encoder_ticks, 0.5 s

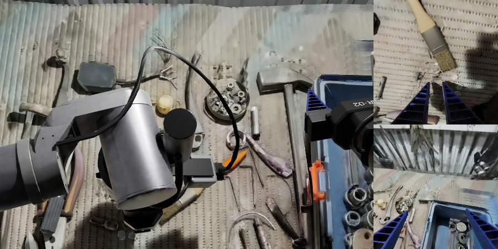R joints -11 -7 -7 -139 -15 88 -93, 437 -217 192, 81 13 -57, 16 -99 -1, 103. L joints -62 36 -66 -98 59 88 97, 323 79 20, 0 1 -100, -99 -15 -1, 24. Camera 140 9 831, 36 -1 -93, -2 -100 0
1926,1972,1964,463,1880,3046,985,103,1340,2452,1299,933,2724,3052,3152,24

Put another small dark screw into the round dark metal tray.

1926,1972,1964,463,1880,3046,985,103,1342,2437,1293,954,2717,3043,3156,25
